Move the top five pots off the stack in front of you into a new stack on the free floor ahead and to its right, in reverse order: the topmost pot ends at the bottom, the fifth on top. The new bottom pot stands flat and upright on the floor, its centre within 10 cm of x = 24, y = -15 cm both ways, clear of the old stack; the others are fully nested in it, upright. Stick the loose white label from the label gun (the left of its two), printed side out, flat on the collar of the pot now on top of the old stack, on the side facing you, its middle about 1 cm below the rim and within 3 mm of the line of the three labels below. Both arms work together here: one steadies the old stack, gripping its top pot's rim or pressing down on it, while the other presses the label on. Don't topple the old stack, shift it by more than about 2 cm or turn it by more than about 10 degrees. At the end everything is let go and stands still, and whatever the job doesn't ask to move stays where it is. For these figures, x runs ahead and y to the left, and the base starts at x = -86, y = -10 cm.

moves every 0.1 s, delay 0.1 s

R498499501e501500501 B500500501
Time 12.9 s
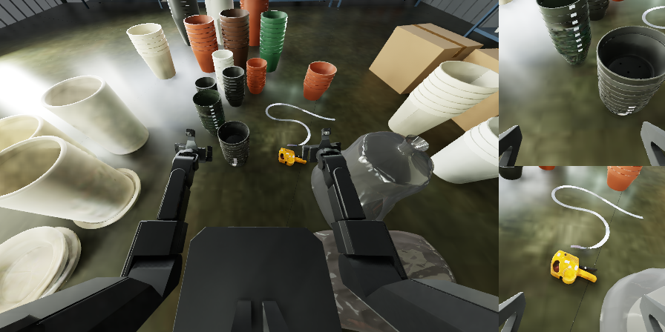C560 R574629351509553584599484499099e579605233 L439628351494552585599514498100e431606234

R488494505502498502500e504499505 L503500501
R478489509505495503500e509497508 L502501501
R470483512507492503500e515494513
R466478514507491504500e519491518
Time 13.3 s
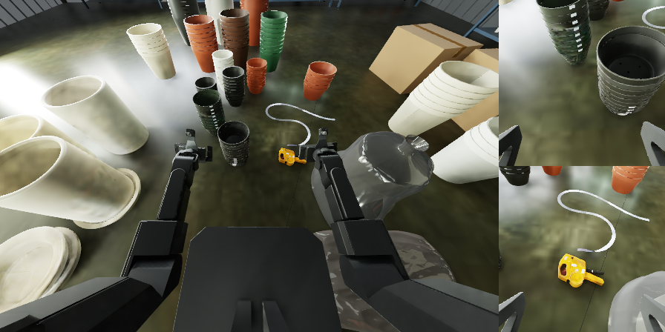C560 R569628352505551586599489501099e581605235 L439628351494552585599514498100e431606234

R460476512508490504500e522489521
R455480507507489505500e523487522
R453489499504488505500e524485523
R456497492502489504500e525483523
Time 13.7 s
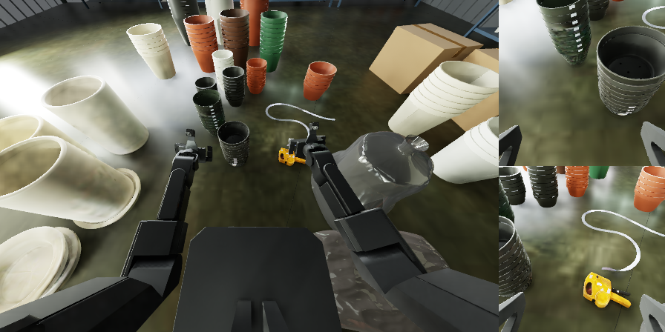C560 R553622356490542590599498512099e589600242 L439628351494552585599514498100e431606234

R459505485499490503500e525481523
R465514479496490502500e524480523
R473522473494491501500e524479521
R485529467492494498500e523479519
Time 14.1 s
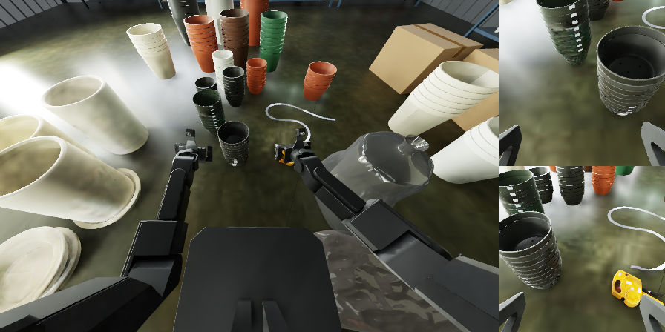C560 R537627348477546586597507522099e599592252 L439628351494552585599514498100e431606234

R495534463491495496500e521479517
R502536461490495496500e519480515
R511536461489497494500e517481513
R518533462490499492500e515483511
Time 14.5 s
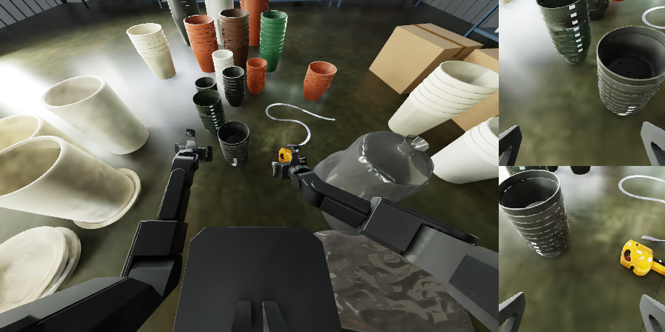C560 R538641334477558578597507524099e606586257 L439628351494552585599514498100e431606234

R518528465491499493500e512485509
R517522470492499494500e510488507
R515515478495499495500e508490505
R509507488497499497500e506493503
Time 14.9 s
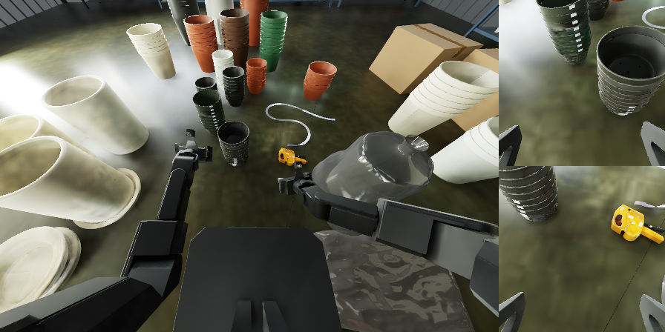C560 R545653321483569570597501522099e610581260 L439629351494552585599514498100e431606234

R503502495e503497502
hold
hold
hold
hold
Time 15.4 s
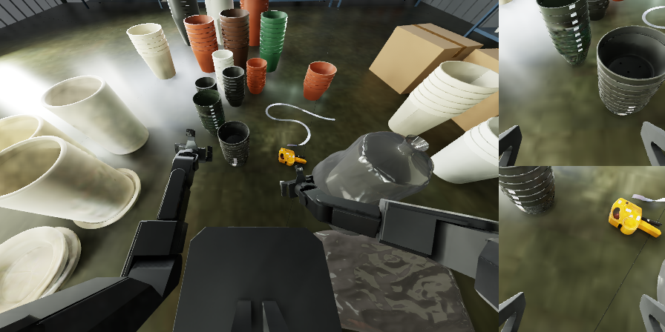C560 R547654319484571569597500523099e611580260 L439629351494552585599514498100e431606234

hold
hold
hold
hold
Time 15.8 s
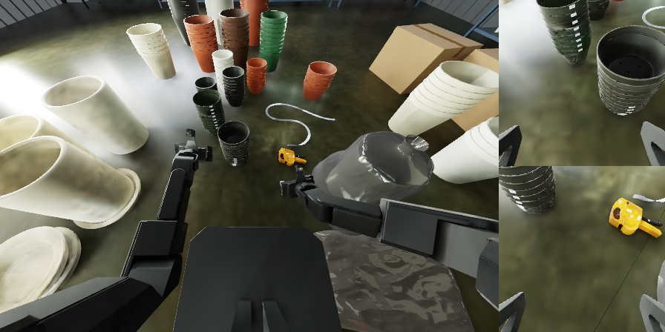C560 R547654319484571569597500523099e611579261 L439629351494552585599514498100e431606234

hold
B505501502
B510502503
B515503504
B518504504
B520505504
B520505504
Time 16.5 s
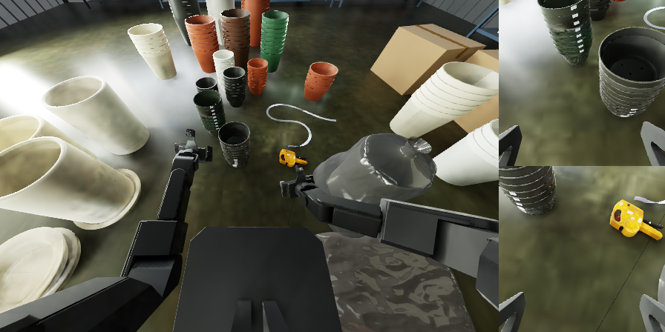C560 R547655317483571569597500524099e612580259 L439629348493552585599514499100e432606231

B520506504
B520506504
B520506505
B520505505
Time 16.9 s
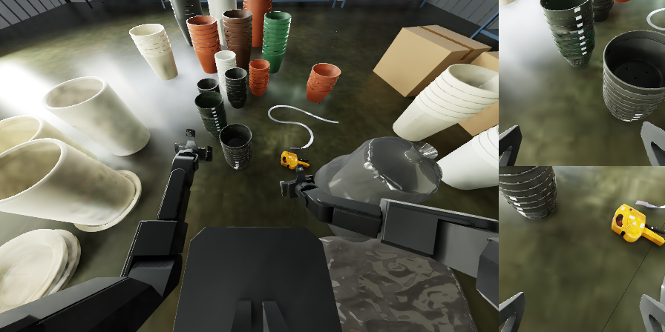C561 R547653317484571569597500523099e611578259 L439628350494552585599514498100e431605232

B520505504
B520505504
B520505504
B520505504
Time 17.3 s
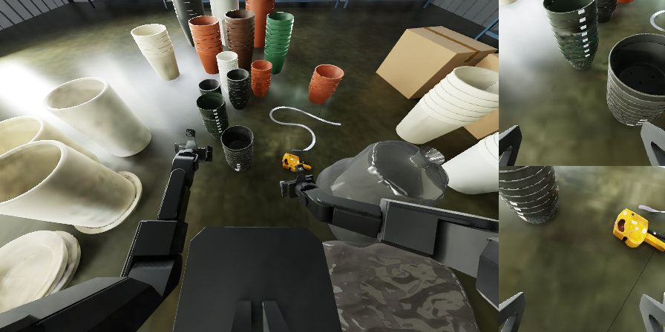C560 R547654318484571569597500523099e611580260 L439629351494552585599514499100e431606233

B520505504
B520505504
B521505505
B521506505
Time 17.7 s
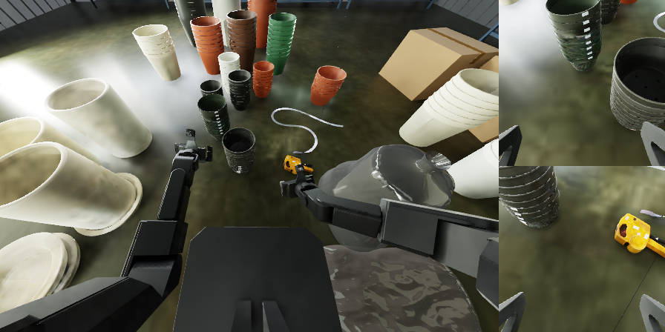C560 R548654318484571569597500523099e612579260 L439628350494552585599514498100e432605232

B521506505
B520506504
B520505504
B520505504
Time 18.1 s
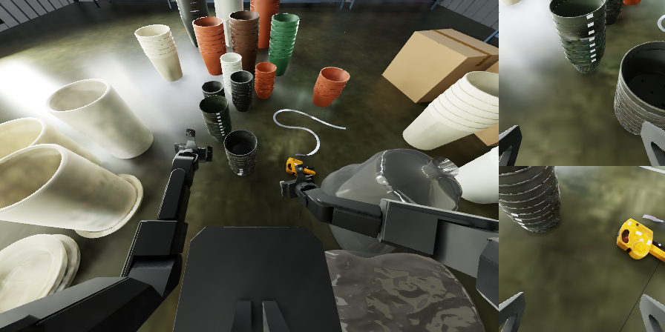C560 R549653319484571569597500523099e613578261 L441628352494552585599514498100e433605234

B520505504
B520505504
B520505504
B520505504
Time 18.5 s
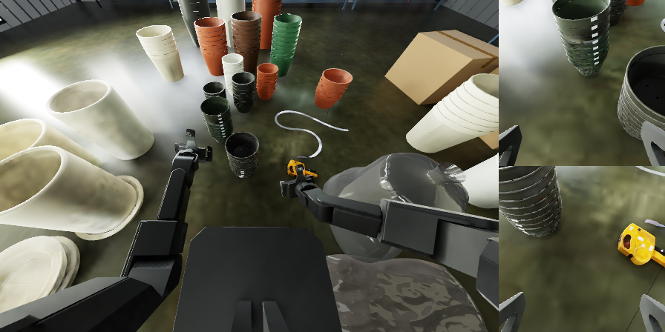C560 R548657318485571569597500522099e611582260 L440631352495552585599514497100e431609234

B520505505
B520505505
B520505504
B520505504
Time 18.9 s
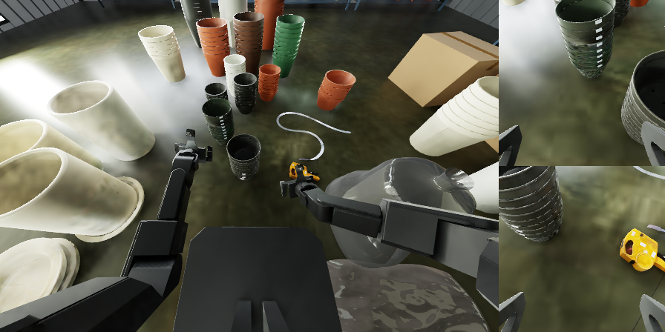C560 R549653320483571569597500524099e613578263 L440628351493552585599514499100e434605234

B520505504
B520506504
B521506505
B521506504
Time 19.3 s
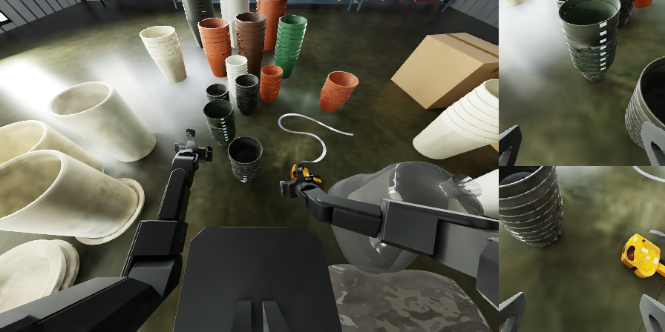C560 R547652320484571569597500523099e611577262 L439626352494552585599514499100e432604235

B521505504
B520505504
B520505504
B520505505
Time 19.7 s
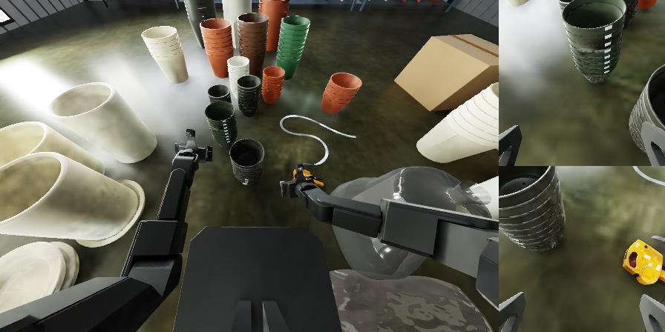C560 R549658317484571569597500523099e613584259 L441633350494552585599514499100e433610232

B520505505
B520505504
B520505504
B520505504
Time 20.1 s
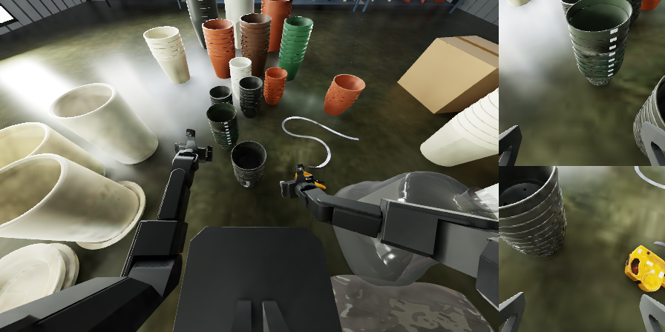C559 R547654320485571569597500522099e611579261 L439628353495552585599514498100e430606235

B520505504
B520505505
B520505505
B521505504
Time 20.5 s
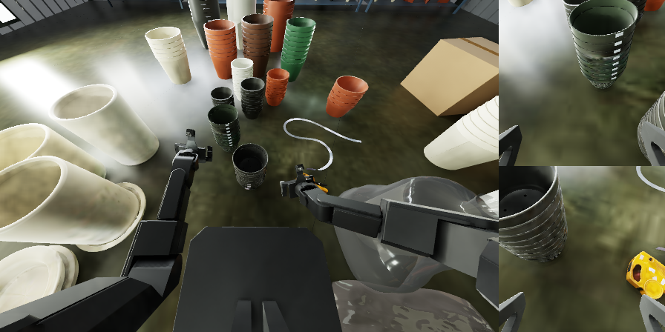C559 R549651322484571569597500523099e613576263 L441626354494552585599514498100e433603237

B521506504
B521506504
B520506504
B520505505
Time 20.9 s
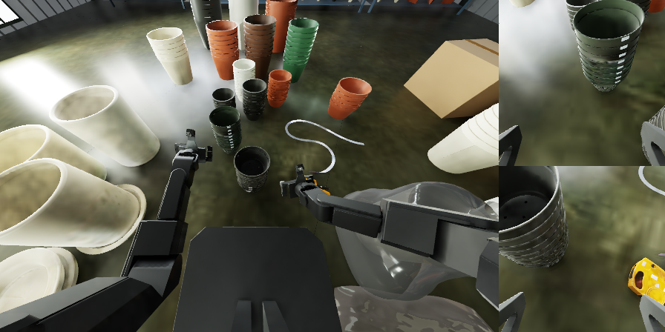C560 R549655323484571569597500523099e613580265 L441629356494552585599514499100e433607238

B520505505
B520505504
B520505504
B520505504
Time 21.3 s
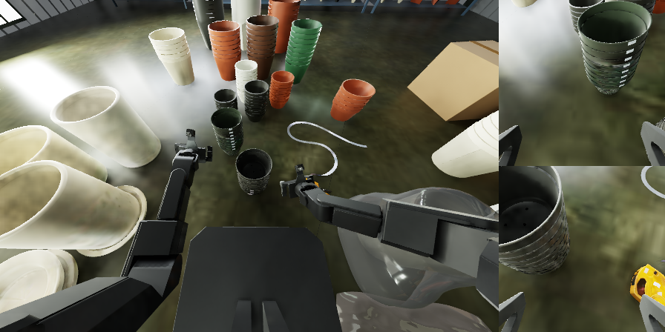C560 R548654320483571569597500524099e612580262 L439629351493552585599514499100e432606234

B520505504
B520505505
B521505504
B521505504
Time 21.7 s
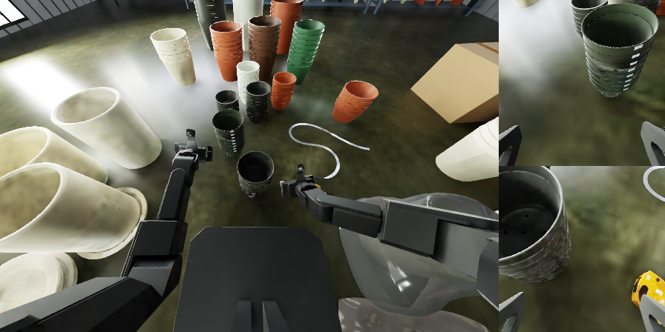C560 R545655322483571568597500524099e610580265 L436629353493552585599514500100e430606235

B521505504
B520505504
B520505504
B520505505
